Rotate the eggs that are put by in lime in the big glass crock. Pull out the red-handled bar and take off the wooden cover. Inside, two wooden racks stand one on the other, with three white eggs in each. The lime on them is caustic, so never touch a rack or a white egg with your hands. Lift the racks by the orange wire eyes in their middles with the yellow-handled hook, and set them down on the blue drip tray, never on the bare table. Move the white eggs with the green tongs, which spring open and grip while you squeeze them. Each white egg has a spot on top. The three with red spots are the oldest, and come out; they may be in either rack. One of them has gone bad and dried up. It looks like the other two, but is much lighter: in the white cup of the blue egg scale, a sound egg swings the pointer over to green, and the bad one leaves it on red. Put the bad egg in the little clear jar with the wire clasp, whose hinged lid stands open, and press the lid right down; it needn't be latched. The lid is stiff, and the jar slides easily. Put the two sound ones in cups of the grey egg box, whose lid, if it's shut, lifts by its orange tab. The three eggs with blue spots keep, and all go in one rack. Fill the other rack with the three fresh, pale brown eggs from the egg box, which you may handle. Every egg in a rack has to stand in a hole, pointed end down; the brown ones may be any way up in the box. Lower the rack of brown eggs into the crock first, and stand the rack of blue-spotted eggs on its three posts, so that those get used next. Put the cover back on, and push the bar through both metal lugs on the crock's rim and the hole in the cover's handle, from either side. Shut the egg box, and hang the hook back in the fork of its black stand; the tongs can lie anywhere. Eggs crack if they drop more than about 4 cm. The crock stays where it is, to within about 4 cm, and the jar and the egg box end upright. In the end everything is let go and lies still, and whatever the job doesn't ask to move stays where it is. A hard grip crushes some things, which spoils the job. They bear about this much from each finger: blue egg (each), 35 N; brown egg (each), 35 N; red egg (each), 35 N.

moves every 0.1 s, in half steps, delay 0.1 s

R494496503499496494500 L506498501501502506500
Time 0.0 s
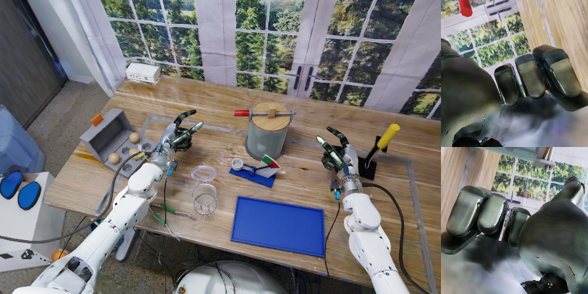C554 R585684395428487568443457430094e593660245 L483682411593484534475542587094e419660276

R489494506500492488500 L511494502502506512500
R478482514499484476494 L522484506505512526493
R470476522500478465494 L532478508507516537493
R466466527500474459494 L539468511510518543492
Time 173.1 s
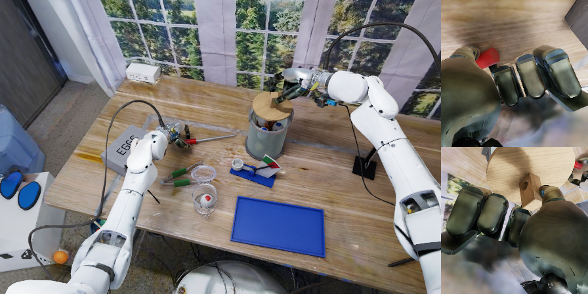C554 R545661416453588502497501400024e595622292 L471721418530595507475501597019e437659289

R501534496
R499536496
R499540496
R499540496
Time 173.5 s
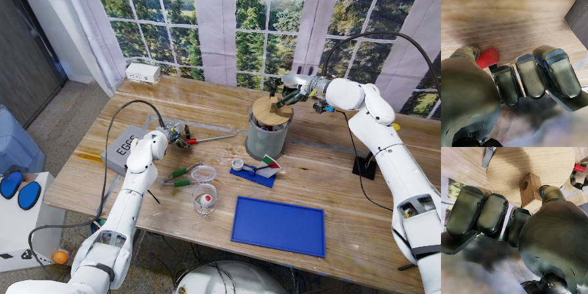C554 R545666416453588503496501400024e595624291 L471721418530595507475501597019e437659289

R499534496
R497526496
R497516496500500498533
R497510496500500498533
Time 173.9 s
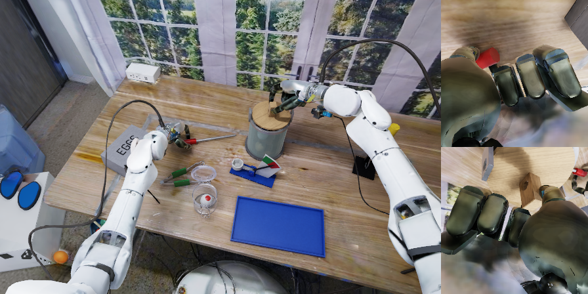C554 R545671416453588503496501400025e594625291 L471721418530595507475501597019e437659289

R499506496498500500524
R504510497498500498505
R504510497
R499506496
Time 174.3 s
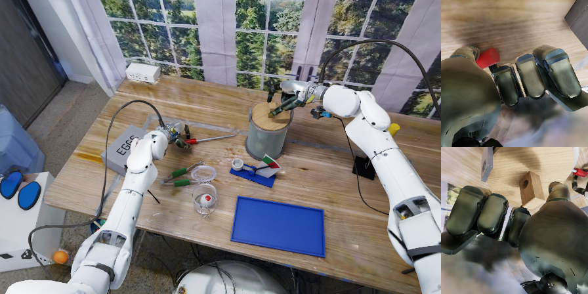C554 R545671416453588503496501400051e594625291 L471721418530595507475501597019e437659289

R499506496
R499506496
R501508496
R501508496
R501508496
R502508498
R504508497
R501508496
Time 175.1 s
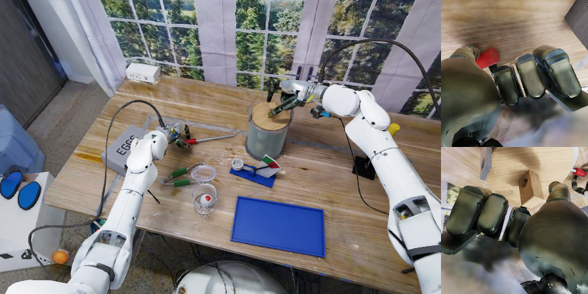C554 R545671416453588503496501400051e593625291 L471721418530595507475501597019e437659289

R499508496
R501508496
R504508497
R502508498
R501508496
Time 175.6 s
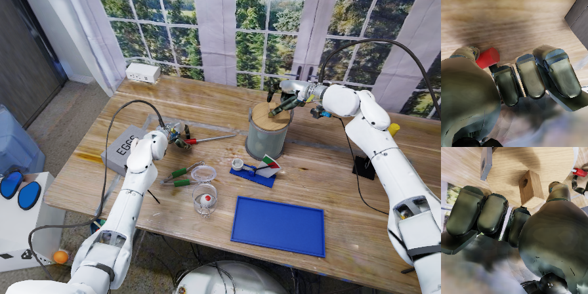C554 R545671416453588503496501400051e593625291 L471721418530595507475501597019e437659289

R499508496
R501508496
R501508496
R501508496
R501508496
R502508498
R504510497
R501510496
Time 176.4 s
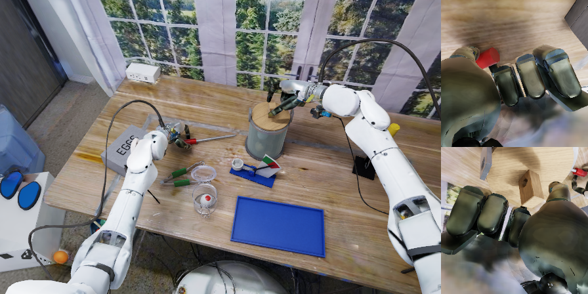C554 R545671416453588503496501400051e593625291 L471721418530595507475501597019e437659289

R499506496
R499506496
R501508496
R501508496
R503510495
R504510497
R504508497
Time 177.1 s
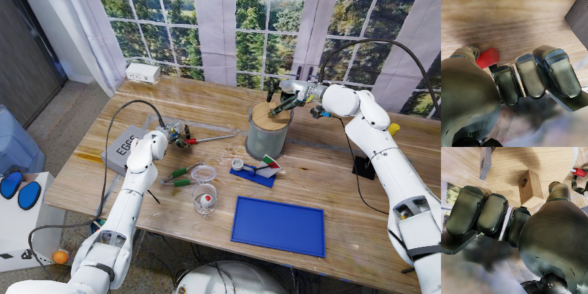C554 R544671416453588503496501400052e593625291 L471721418530595507475501597019e437659289

R502506498
R500504498
R500504498
R506490497 L500488500
R509476496 L500474500
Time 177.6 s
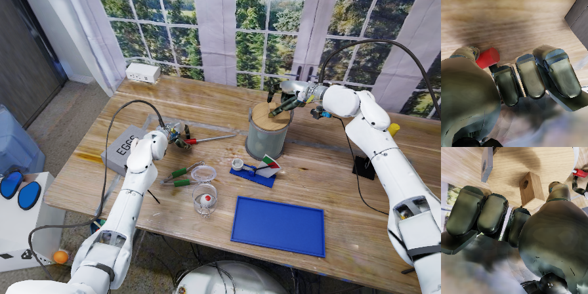C554 R545671416453588502496501400052e594625291 L471721418530595506475501597019e437659289

R516438497497500505500 L498448500502502500490
R520410498492500510500 L496430501
R511378502479500518500 L492408501502510500490
R496364503468500526500 L492394501504518497490
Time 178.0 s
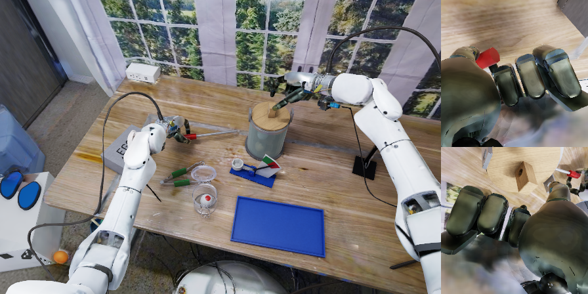C554 R546662414450587498498496400052e596622292 L471713418530595506476502597019e436660289

R467382500469502528500 L485382507506520497490
R448410492469502528500 L485378505504522497490
R446458486477500521500 L489386506504522497490e458462535
R457484490486500513500 L493392507504520499490e464460535
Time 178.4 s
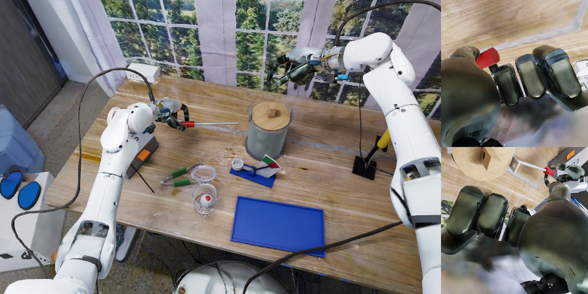C554 R539640412433571477501470405052e589608301 L471690416534594500494502600019e429655293

R478500492493500507500 L509432504504512501490
R493502497 L529464505504504499490
Re500492502 L530492498
L524496499
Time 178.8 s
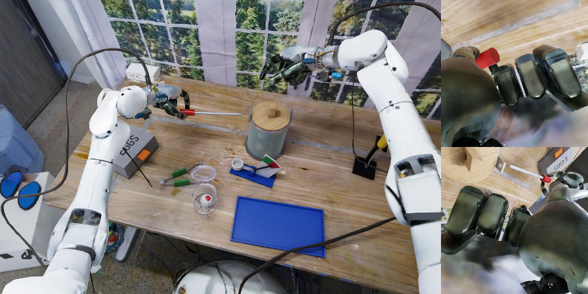C554 R535639411430566474503466406052e587607302 L473678417534594499501500600019e426651297

R506504501 L510496500
L504496501
hold
hold
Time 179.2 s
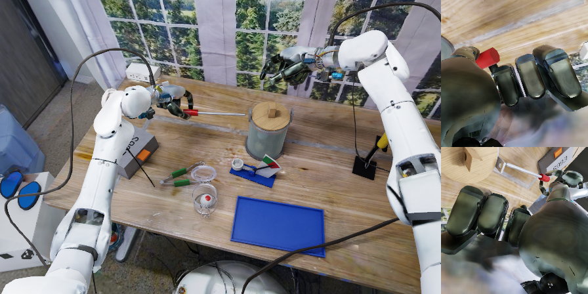C554 R535639411430566474503466406052e587606302 L475678417534594499501500600019e428651298

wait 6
L500500498500496498490
L502502498500494498490
L503504495500496498490
L507504495
L510502498
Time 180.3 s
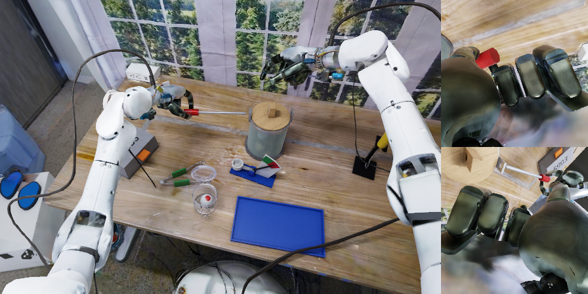C554 R535639411430566474503466406052e587606302 L476678417535594500498500600019e428652297

L510502498
L512502498
L514500499
L514500499
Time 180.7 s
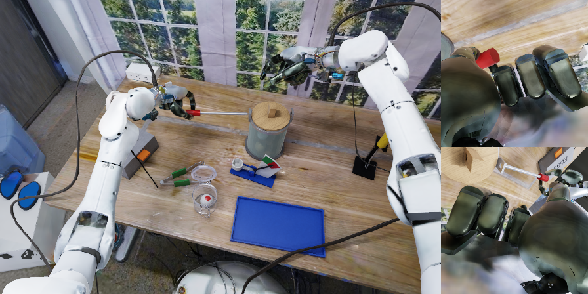C554 R535639411430566474503466406052e587606302 L478678416535594500498501600019e429652297

L514498499
L516496499
L516498499
L516498499
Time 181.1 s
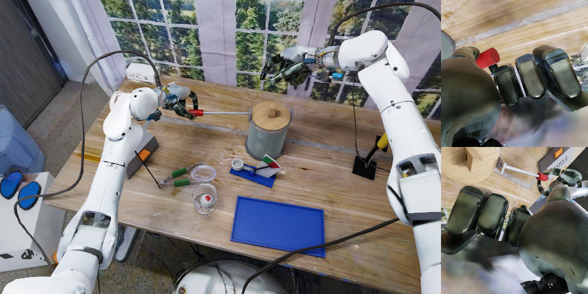C554 R535639411430566474503466406052e587606302 L480678416535593500497501600019e431653297

L516498499
L514498499
L514498499
L514498499
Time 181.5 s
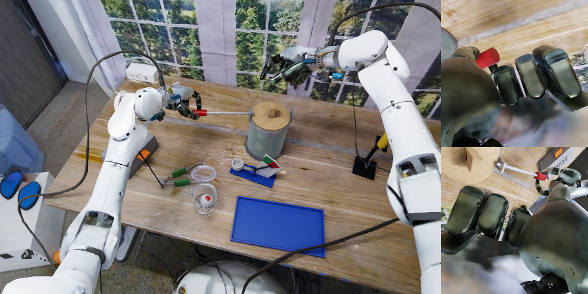C554 R535639411430566474503466406052e587606302 L483678416535593500497501600019e432653297

L514498499
L514498499
L516498501
L515498501
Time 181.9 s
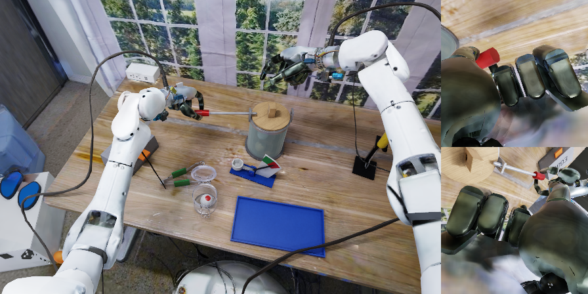C554 R535639411430566474503466406052e587606302 L485678416535594500497501600018e433653297

L514498499
L514500499
L514498499
L514498499
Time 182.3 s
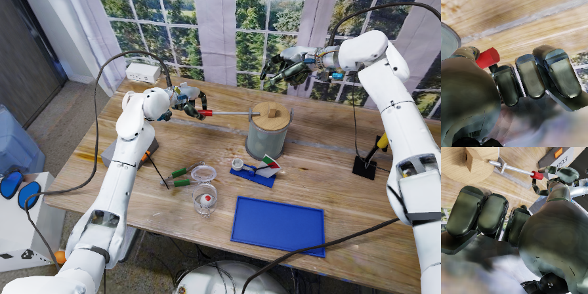C554 R535639411430566474503466406052e587606302 L488678416535594500497501600018e435653298

L514498499
L514498499
L515498501
L516498501
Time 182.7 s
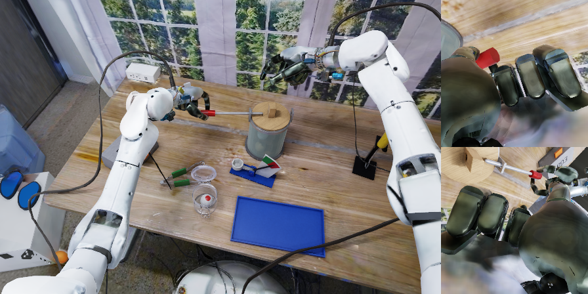C554 R535639411430566474503466406052e587606302 L490678416535593500498501600018e436653298

L514498499
L512500500
L514498499
L514498499
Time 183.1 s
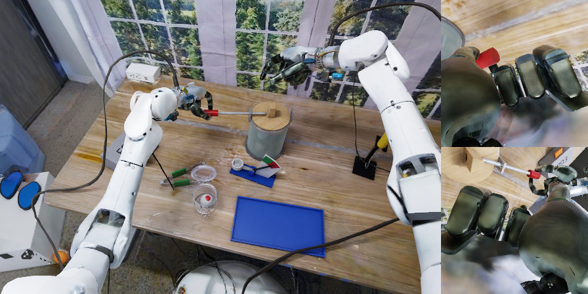C554 R535639411430566474503466406052e587606302 L493678416535594500498501600018e437653298

L514498499
L515498501
L515498501
L514500499
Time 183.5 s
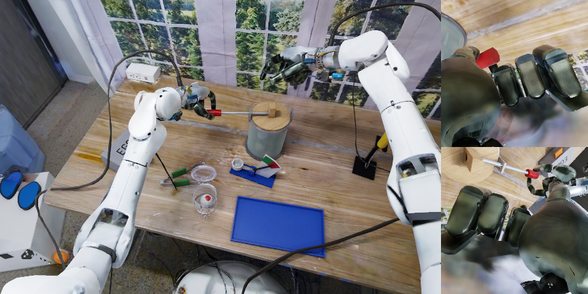C554 R535639411430566474503466406052e587606302 L495678416535594500498501600018e438653298

L514502499
L514502499
L514500499
L514500499
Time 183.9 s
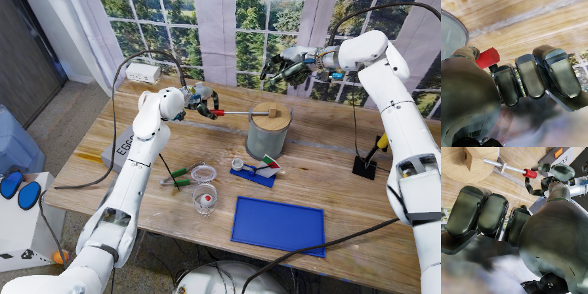C554 R535639411430566474503466406052e587606302 L498678416535593500498500600018e440653299

L512500500
L514500499
L514502499
L514502499
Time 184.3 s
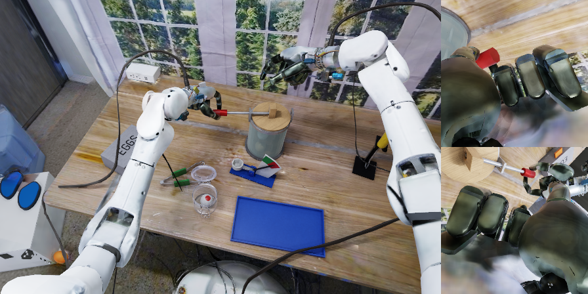C554 R535639411430566474503466406052e587606302 L501678416535593500498500600018e441653299

L512502500
L515500501
L512500500
L512500500
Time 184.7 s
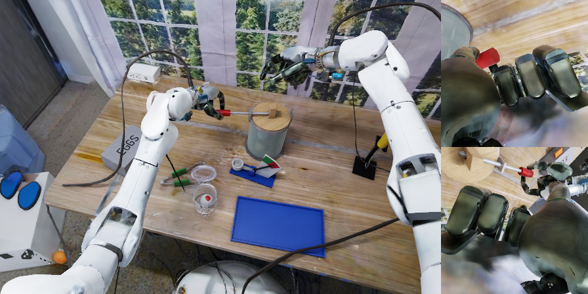C554 R535639411430566474503466406052e587606302 L503678416535593500498501600018e443653299

L514500499
L514500499
L515500501
L515502501
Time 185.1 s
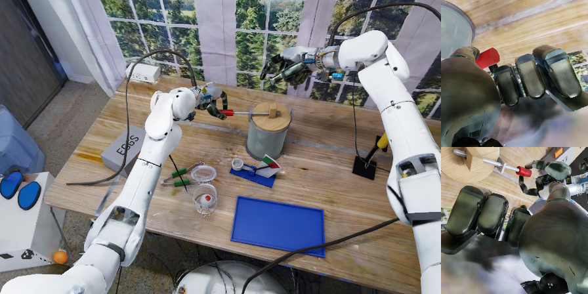C554 R535639411430566474503466406052e587606302 L506678416535593500498500600018e444653300

L512500500
L512500500
L514500499
L514500499
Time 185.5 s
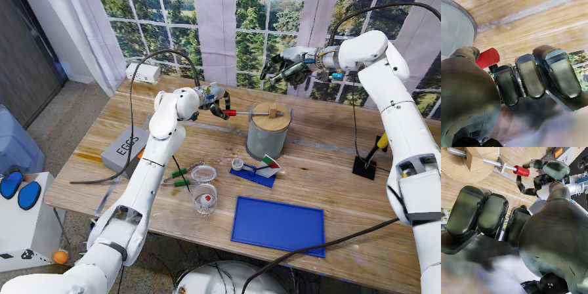C554 R535639411430566474503466406052e587606302 L508678416535593500498501600018e446653300

L512500500
L514502499
L512502500
L512502500e497496505
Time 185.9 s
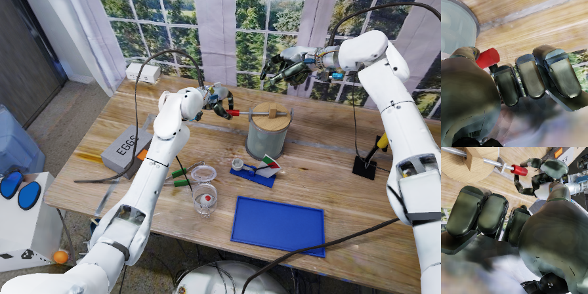C554 R535639411430566474503466406052e587606302 L511678416536593500498500600018e447653300

L515500501
L510500500
L510500500
L513502502
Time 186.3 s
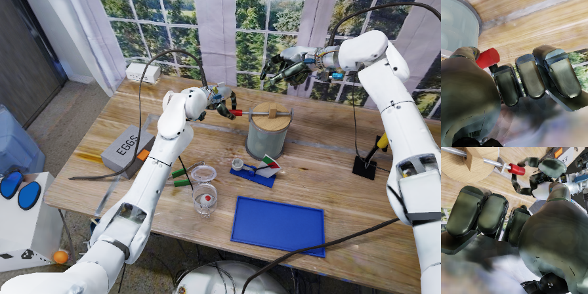C554 R535639411430566474503466406052e587606302 L513678416536593500498501600018e447652301

L512502500
L512500500
L514500499
L514500499
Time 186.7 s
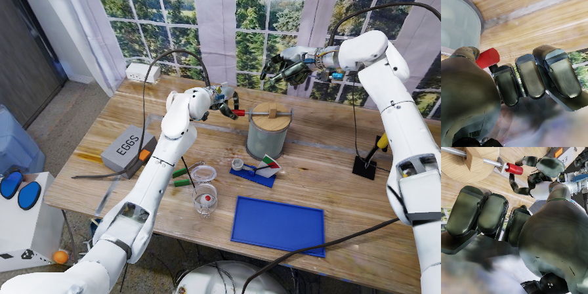C554 R535639411430566474503466406052e587606302 L515678416535593500498501600018e448652301

L514502499
L514502499
L510502500
L504502499
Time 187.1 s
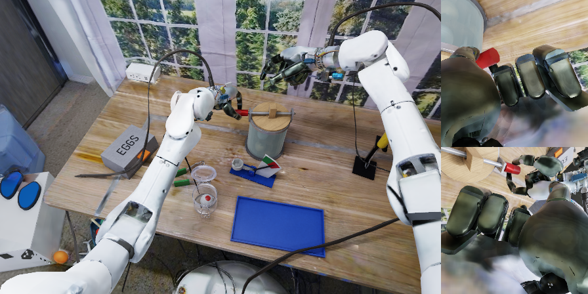C554 R535639411430566474503466406052e587606302 L518678416536593500498500600018e450651302

hold
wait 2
R491492485500498500500 L500502500500498500534
R483486473 L500502500500498500534
R465474444500494502506 L496486499500500498525
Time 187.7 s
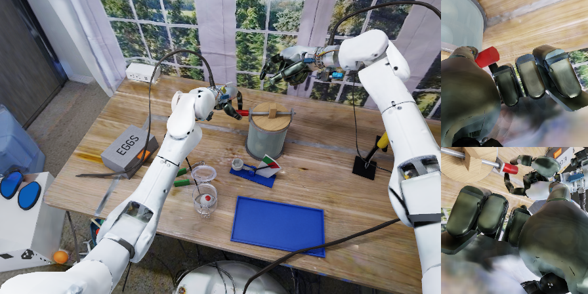C554 R535638410430567474503466406052e588607301 L518678416535594501497500600023e450651302

R450464418501490504506 L489474498500502500505
R438474400503488506507 L469458488500506500500
R433488393503490506505 L455446476500510498500
R435510392501490504507e539548450 L431464446501522494486
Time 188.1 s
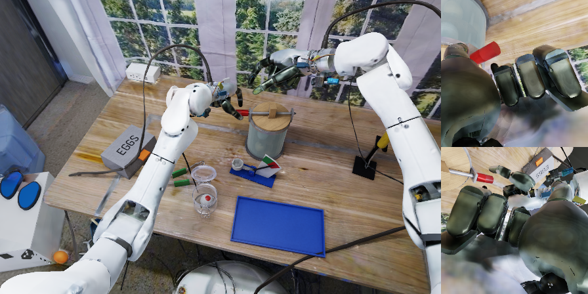C554 R524631393430565471509468406059e597617293 L516672413536593499501501600047e447651301

R437520396501488504506e532544453 L418492414499532492486
R453552415500490502507 L404518404497534494484
R458574431501490504505 L409522407497536493490e389502452
R472602450501490504507 L420550424497536493486e400490464
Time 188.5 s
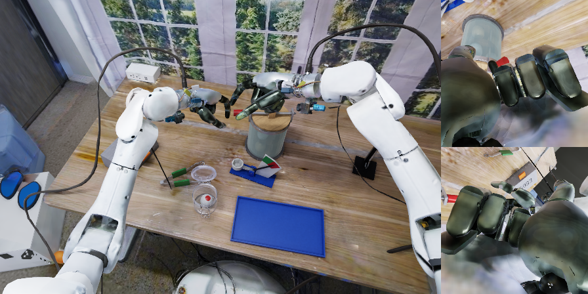C554 R512636375430563467517470406068e602627284 L503668396542590488526501597027e432654295

R481620463501490506506 L427580439497534496490
R486636470497490505507 L445608447495534495491
R488642472497490505505 L454614460495532495494
R487638474499492504507 L468588473493522497494
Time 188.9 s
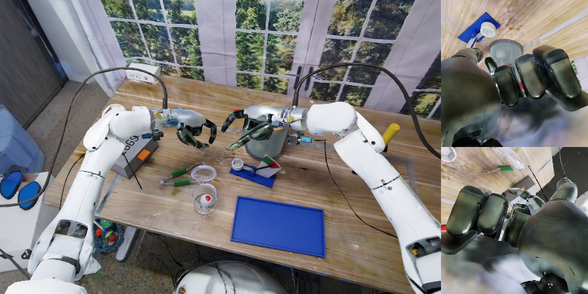C554 R509655369431562463524472407076e602636277 L493680384542588478548499588008e419652291

R485638472497492505506 L479552486496512499500
R482636471497490507507 L489518496500506498500
R483636473499490506505 L492508500
R485630474499492504506 L496500501
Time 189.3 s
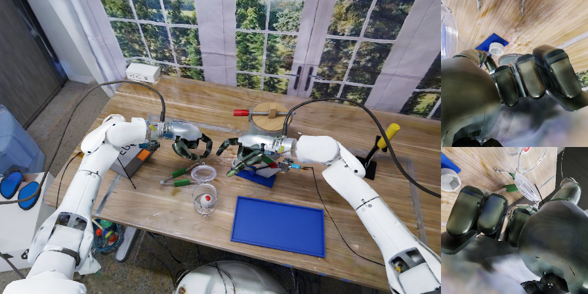C554 R506684364431560459532475409085e595645274 L489692380541587471558500581000e419649295

R485622476499492504505
R488588482498494502500 L496502501
R492556489 L496502501
R494520499 L496502501
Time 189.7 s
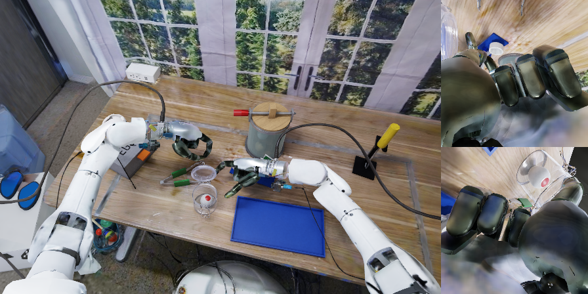C554 R504705360432558456537475411090e587648276 L489692380541586471558500581000e419649295

R496506499 L496502501
L496502501
hold
hold
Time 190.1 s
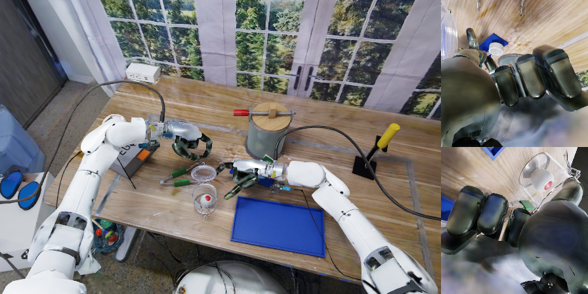C554 R504707360432558456537475411090e586648276 L489692380541586471558500581000e419649296

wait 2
R489504496
R482512491
R470524481
R463532475498502502500
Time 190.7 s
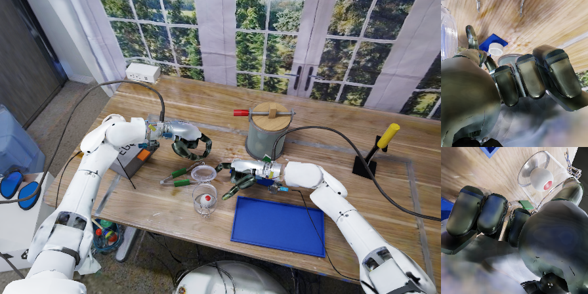C554 R502708360432558456537476410090e585649276 L488692380541587471558500581000e419649296

R465530474
R471528475
R481520483
R485514487
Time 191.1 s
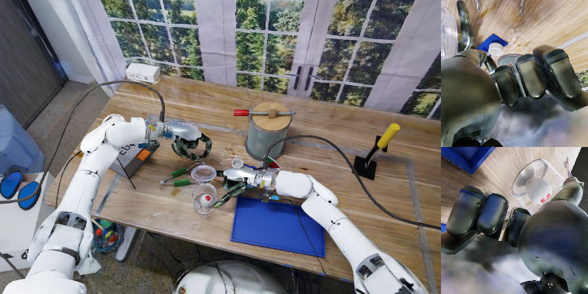C554 R496713356431558457537476410090e583651274 L488692380541587471558500581000e419649296

R493508493498500500460
R495506497498500500460
R500504498500500500460
R502504498500500498460
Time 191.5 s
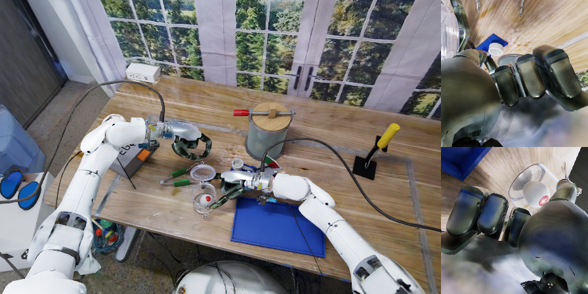C554 R494714355431557456537476410076e582652273 L488692380541587471558500581000e419649296

R502504498500500498460
R502504498
R502504498
R504504497
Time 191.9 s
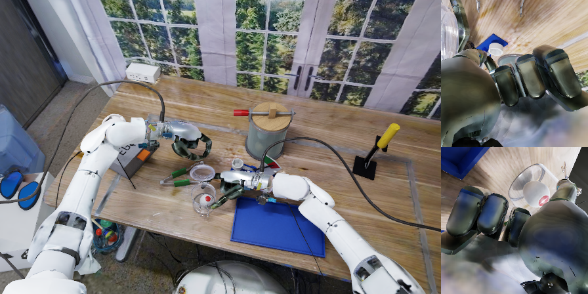C554 R494714355431558456537476410076e582652273 L488692380541587471558500581000e418649295

R504504499
R504504499
R502504500
R502504500
R504504499
R502504500
R502504500
R502504500
R502504500
R502504500
R502504500
R502504500
R504504497
R504504497
R502504500
R502504500
R502504500
R502504498 L498498490500498500500
R502504498 L496496480500496500500
R502504498 L496494466500496502500
R502504498 L496494460
R502504498 L501490451503498504500
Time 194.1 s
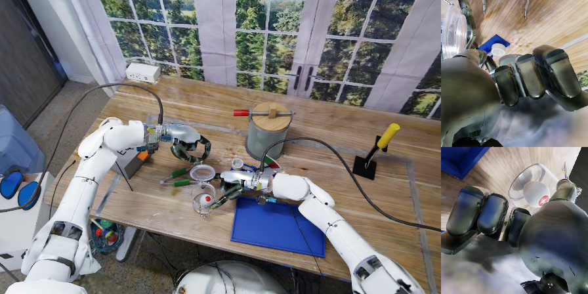C554 R494714355431558456537476410076e582652273 L488691376541587472556500583000e416651289

R502504498 L501488443503498506500
L503494432503500507500
L505502428503502507500
L505516428503502507500
